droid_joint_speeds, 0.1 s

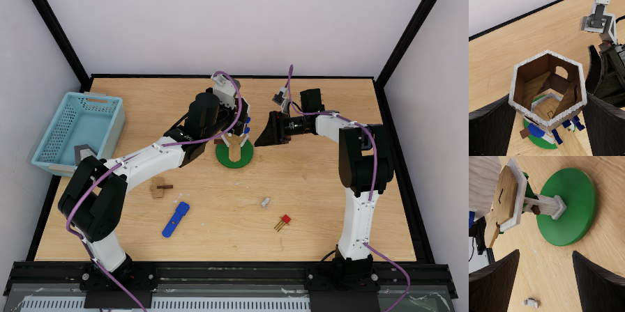R joints 9 124 80 -16 -60 2, 408 -95 81, 12 90 -42, 48 -42 -77, 61. L joints -37 101 69 15 -4 -5, 429 -8 212, 81 -51 -30, -52 -85 4, 70. Camera -152 0 963, 50 -1 -87, 0 -100 1

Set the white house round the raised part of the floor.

[-0.01, 0.01, -0.02, 0.07, 0.00, 0.06, 0.33, 0.00, 0.01, -0.01, 0.00, 0.00, 0.00, 0.68]
